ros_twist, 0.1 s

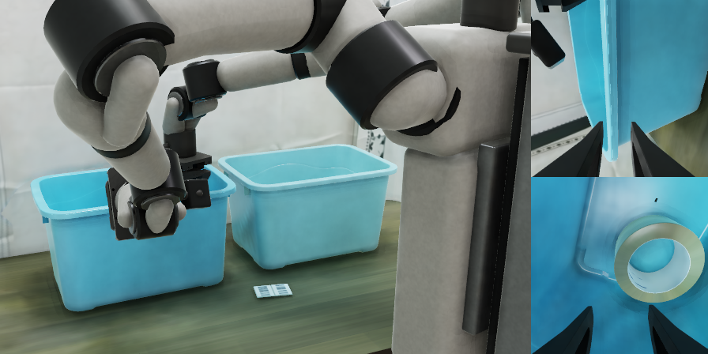R 529 97 146, 0 0 -100, 99 16 0, 43. L 421 254 198, 89 -19 -42, -41 10 -91, 22. Camera -472 627 539, 78 -56 -29, -58 -81 0

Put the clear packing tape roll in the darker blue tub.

right_twist: {linear: {x: -0.004, y: 0.004, z: 0.186}, angular: {x: 0.00, y: 0.00, z: 0.00}}
right_gripper: {position: 0.044}
left_twist: {linear: {x: 0.000, y: 0.000, z: 0.000}, angular: {x: 0.00, y: 0.00, z: 0.00}}
left_gripper: {position: 0.022}
